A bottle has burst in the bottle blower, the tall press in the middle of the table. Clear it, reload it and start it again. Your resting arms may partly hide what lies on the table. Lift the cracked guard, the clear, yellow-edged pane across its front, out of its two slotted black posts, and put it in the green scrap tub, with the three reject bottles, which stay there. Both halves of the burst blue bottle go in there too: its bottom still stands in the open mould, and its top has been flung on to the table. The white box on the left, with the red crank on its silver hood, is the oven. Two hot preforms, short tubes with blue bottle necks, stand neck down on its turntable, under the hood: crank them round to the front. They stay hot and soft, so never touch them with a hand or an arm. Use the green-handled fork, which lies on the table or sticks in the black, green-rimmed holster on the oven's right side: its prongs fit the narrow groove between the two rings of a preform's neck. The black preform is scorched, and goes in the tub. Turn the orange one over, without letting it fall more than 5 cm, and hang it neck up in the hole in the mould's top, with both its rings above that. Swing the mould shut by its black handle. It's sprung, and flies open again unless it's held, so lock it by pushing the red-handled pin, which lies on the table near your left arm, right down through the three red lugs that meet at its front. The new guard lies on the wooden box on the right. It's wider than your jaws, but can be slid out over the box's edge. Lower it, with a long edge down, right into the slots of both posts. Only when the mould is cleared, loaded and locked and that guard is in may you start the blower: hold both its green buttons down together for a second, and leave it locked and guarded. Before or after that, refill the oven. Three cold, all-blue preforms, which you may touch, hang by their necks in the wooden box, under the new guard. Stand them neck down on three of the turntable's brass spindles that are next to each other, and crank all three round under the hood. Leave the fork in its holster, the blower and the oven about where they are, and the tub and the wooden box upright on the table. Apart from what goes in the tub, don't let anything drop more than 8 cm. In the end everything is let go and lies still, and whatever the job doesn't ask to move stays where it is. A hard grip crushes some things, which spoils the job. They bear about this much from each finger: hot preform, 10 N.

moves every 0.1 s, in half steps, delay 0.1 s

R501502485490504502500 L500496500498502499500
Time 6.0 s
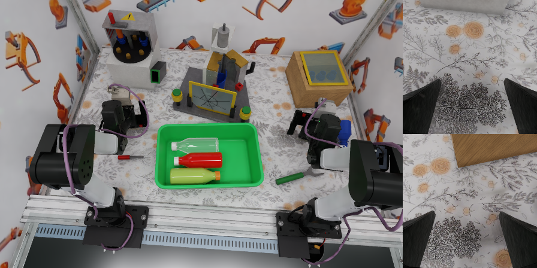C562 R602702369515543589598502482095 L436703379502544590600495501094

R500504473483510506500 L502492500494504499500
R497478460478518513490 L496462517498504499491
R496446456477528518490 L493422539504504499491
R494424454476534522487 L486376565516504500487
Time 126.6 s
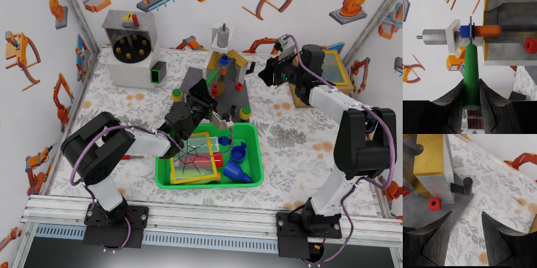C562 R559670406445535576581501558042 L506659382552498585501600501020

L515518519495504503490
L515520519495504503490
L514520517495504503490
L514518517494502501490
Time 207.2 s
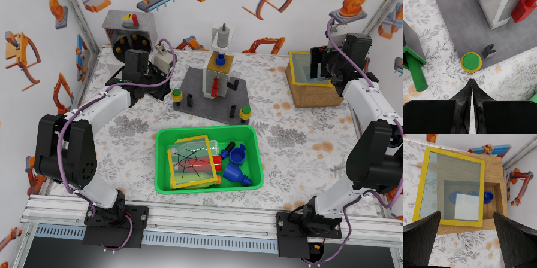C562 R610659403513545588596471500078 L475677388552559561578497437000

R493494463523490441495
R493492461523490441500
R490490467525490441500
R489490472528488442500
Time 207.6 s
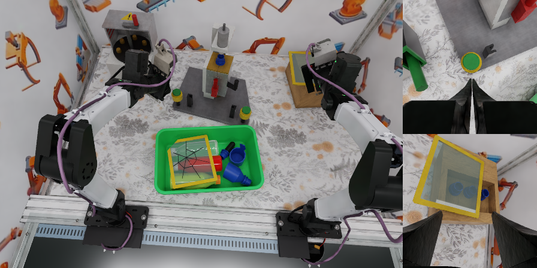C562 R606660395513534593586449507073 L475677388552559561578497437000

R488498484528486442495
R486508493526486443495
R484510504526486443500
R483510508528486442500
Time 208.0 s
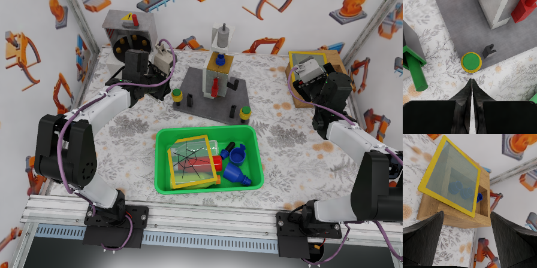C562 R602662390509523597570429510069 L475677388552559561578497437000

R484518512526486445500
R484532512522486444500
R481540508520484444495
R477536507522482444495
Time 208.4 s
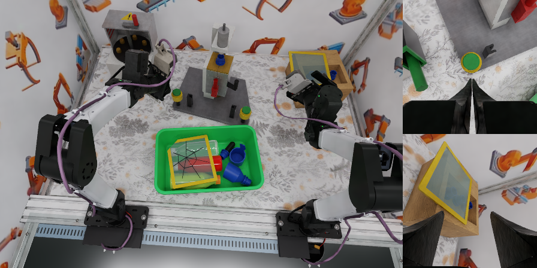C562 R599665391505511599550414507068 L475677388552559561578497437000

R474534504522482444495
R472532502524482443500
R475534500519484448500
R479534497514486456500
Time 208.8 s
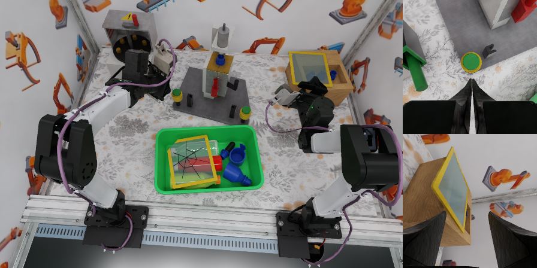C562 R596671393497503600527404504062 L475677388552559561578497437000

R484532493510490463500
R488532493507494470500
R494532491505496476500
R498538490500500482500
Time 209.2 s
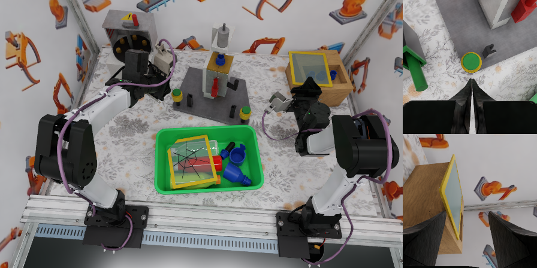C562 R594672393491498600512401499062 L475677388552559561578497437000

R499542488496500484500
R502550489494502485500
R504556489493502485500
R504558489491502486500
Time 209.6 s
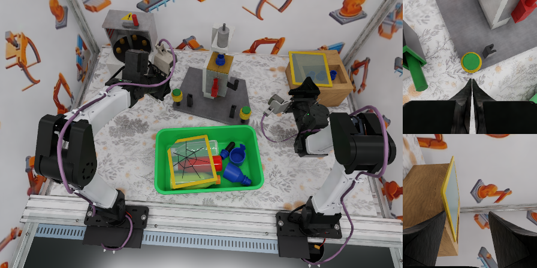C562 R593673394490497599506400498062 L475677388552559561578497437000

R503548487493502489500
R501542487494502491500
R501540487494502493500
R503542487492502494500
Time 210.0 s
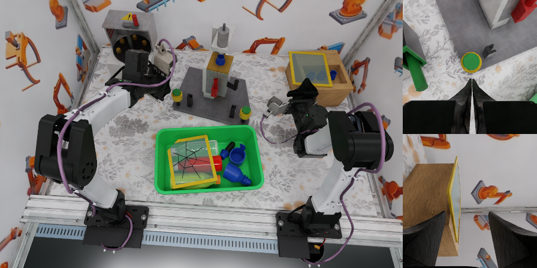C562 R593675394489498599503400499062 L475677388552559561578497437000

R503542487493502496500
R503542487493502496500
R504536489493502496500
R503518493
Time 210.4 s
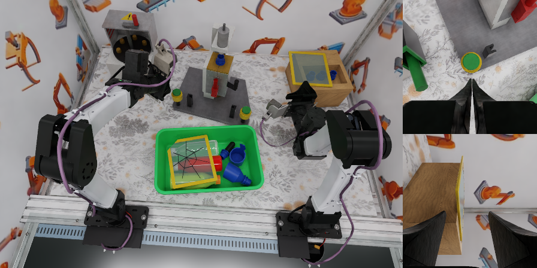C562 R593679393489501599501400501062 L475677388552559561578497437000

hold
hold
hold
R502504500
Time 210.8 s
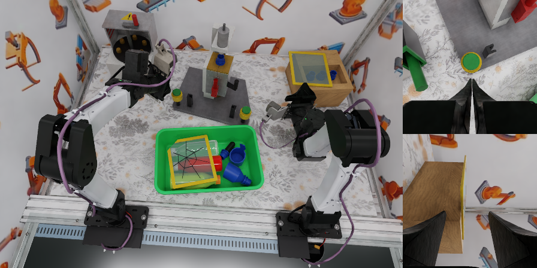C562 R593679392489501599500400501062 L475677388552559561578497437000

R502506500
R500504500
R500504500
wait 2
R503510505496504501500
R505518511494504501500
R504520528494506499494
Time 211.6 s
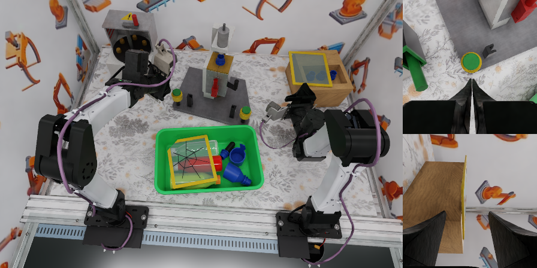C562 R593680392489502599500400502062 L475677388552559561578497437000

R504518544494506501494
R500506562498506500494
R496502564
R495506550
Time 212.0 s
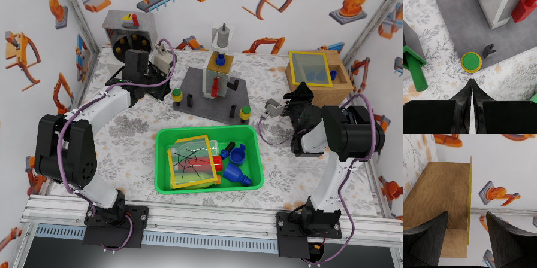C562 R593682398491503600500400503055 L475677388552559561578497437000

R495508542
R496504538
R494500538498502500500
R496498536
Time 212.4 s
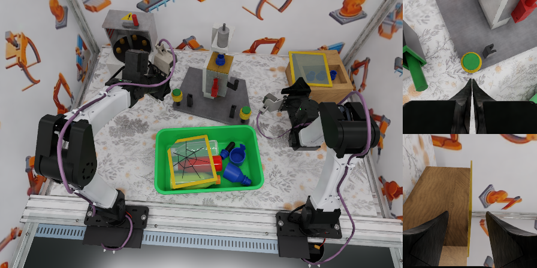C562 R592683403491503600500400503055 L475677388552559561578497437000

R495502532
R495500530499500502495
R495498530500500502495
R495496530
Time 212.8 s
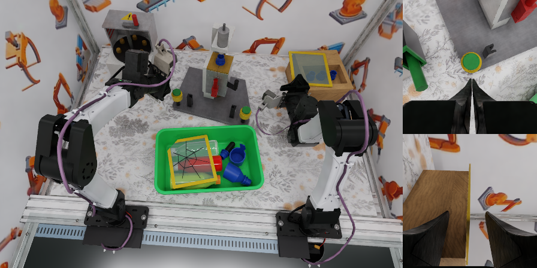C562 R592682406491502600500400502052 L475677388552559561578497437000

R494496526
R494496520
R495498515
R495500513
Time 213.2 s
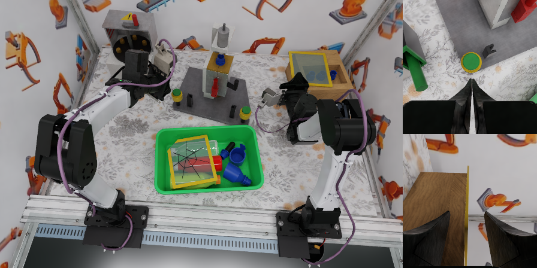C562 R592682408491501600500400501050 L475677388552559561578497437000

R497500513
R497500513
R498500511
R499502506
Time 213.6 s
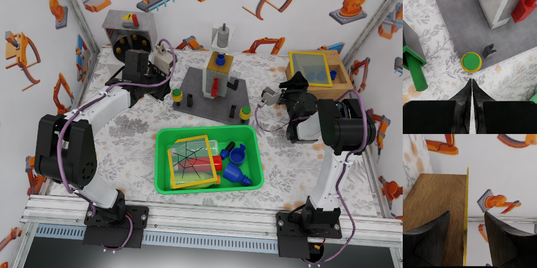C562 R591681409490501600500400501050 L475677388552559561578497437000

R501504504
R500504502
hold
hold
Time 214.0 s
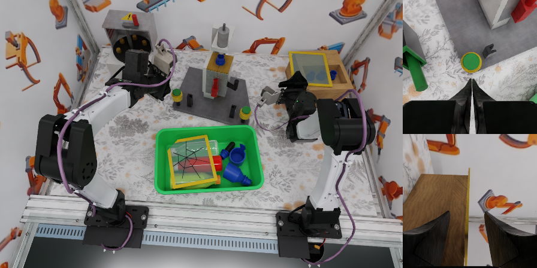C562 R591682410491503600500400503050 L475677388552559561578497437000

hold
hold
R500498500502500500460
R500498500502500500460
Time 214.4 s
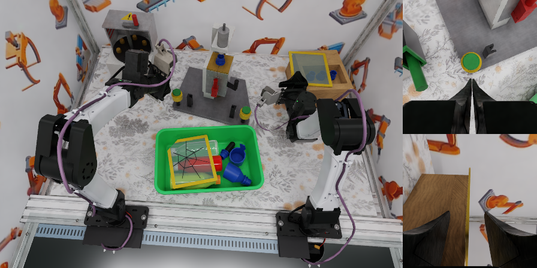C562 R591682410491503600501400503043 L475677388552559561578497437000

R500496500502500500465
R500494500502500500488
hold
R500504498
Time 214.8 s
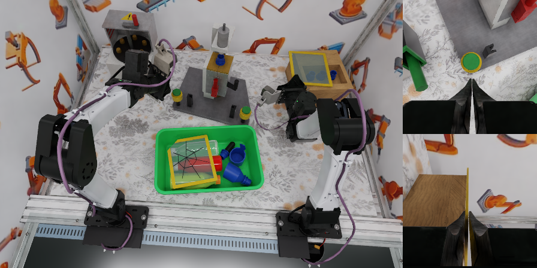C562 R591681410491501600501400501004 L475677388552559561578497437000

R500504498
R500506498
R500510498496500499496
R501506498492500500497
R501502498488502501497
R497476497485500499497
R491450496484500500497
R482426494486496501497
R473410492491490504497
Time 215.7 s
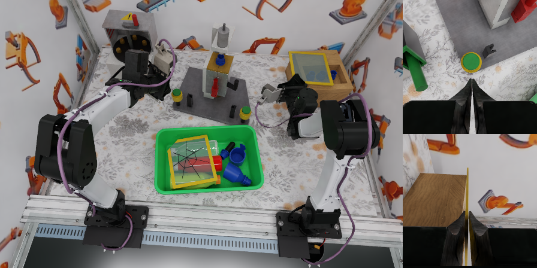C562 R591679410491507599501400507004 L475678388552559561578497437000

R464408478491482514497
R457406467491476523497
R450410452489470533497
R443416441489466540497
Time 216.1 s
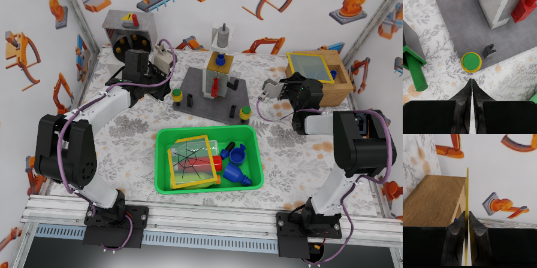C562 R587672405485519597509403521004 L475678388552559561578497437000

R443426433487464542497
R443434429485464542497
R446442426482464545497
R448448424480464546497
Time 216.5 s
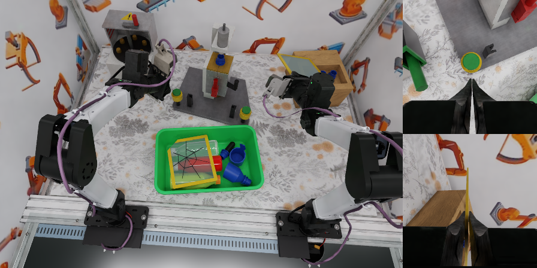C562 R581664398470522593523407530004 L475678388552559561578497437000

R447452422478464546497
R442456419474462549497
R440458417472460549497
R438460418469458550496
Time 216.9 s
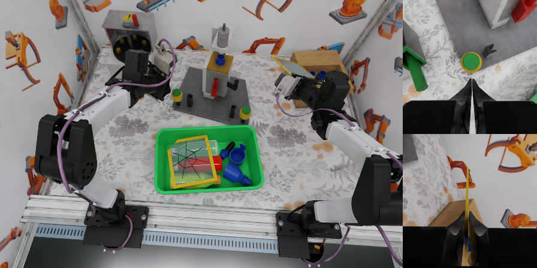C562 R576657387453524585539419544004 L475678388552559561578497437000

R438446420474458549497
R446410428490462545497
R450378434502464545497
R450366436508464543497
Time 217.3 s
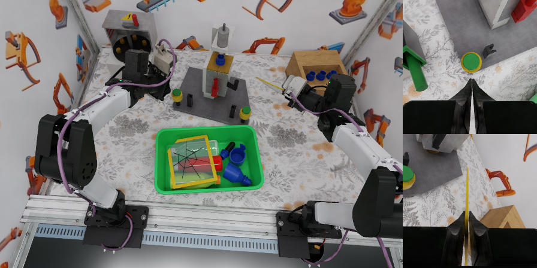C562 R570662377438531572548443566004 L475678388552559561578497437000

R451364437512462542497
R450368436511460540497
R452374433511460539497
R454376433511460539497
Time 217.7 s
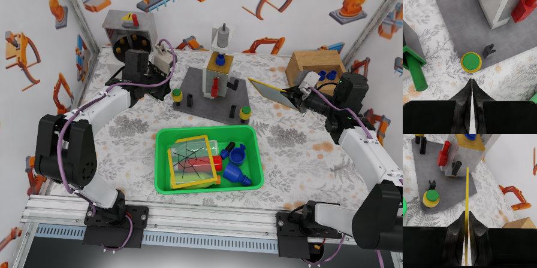C562 R565654370425522563552460575004 L475678388552559561578497437000

R457378436515462538497
R458380442516464535497
R449392458520470534497
R440408473518474533497
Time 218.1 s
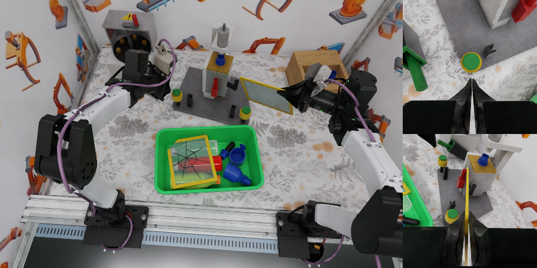C562 R560644364416509553550475583004 L475678388552559561578497437000

R426430492515476531497
R415448507513476530497
R427462515510482526497
R433468520509486522497
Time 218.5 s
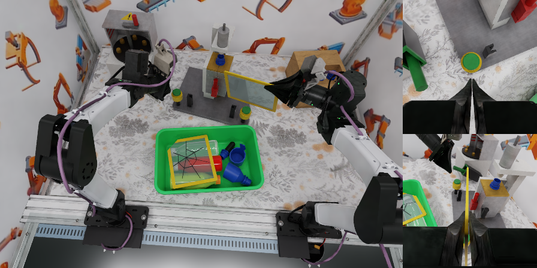C562 R548640365409497542542486590004 L475678388552559561578497437000

R436464527511490522497
R430464535511490522497
R449452530517494519497
R453446536521494518497
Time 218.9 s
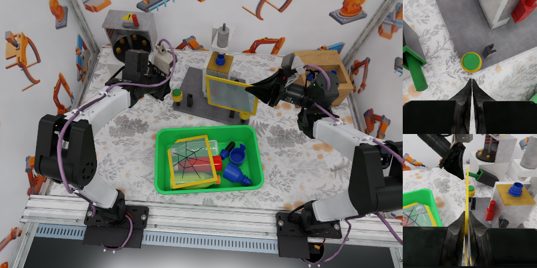C562 R535647368406493534534500594004 L475678388552559561578497437000

R457444537525494519497
R454450539523494519497
R463466533522496515497
R478466528525500513497
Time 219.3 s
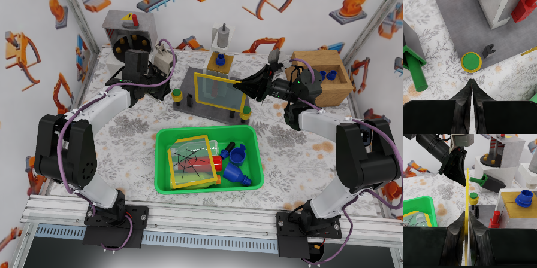C562 R527650374405489529529505596004 L475678388552559561578497437000

R489460525529504512497
R495456524531504511497
R496452519529504510497
R496452517529504510497
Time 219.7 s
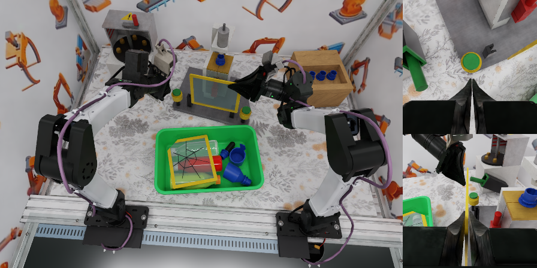C562 R525654377405488527527505596004 L475678388552559561578497437000

R497454515527504508496
R497456515527504508497
R498460517524504507497
R498460517524504507497
